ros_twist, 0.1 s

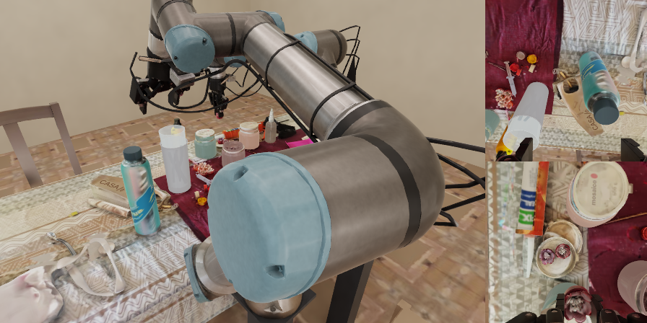R 725 -127 194, -1 0 -100, -100 8 1, 29. L 371 314 425, 47 -1 -88, -3 100 -2, 87. Camera -324 626 688, 66 -56 -50, -65 -76 0

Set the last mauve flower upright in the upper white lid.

right_twist: {linear: {x: 0.049, y: -0.015, z: -0.196}, angular: {x: 0.00, y: 0.00, z: 0.40}}
right_gripper: {position: 0.000}
left_twist: {linear: {x: 0.000, y: 0.000, z: 0.000}, angular: {x: 0.00, y: 0.00, z: 0.00}}
left_gripper: {position: 0.088}
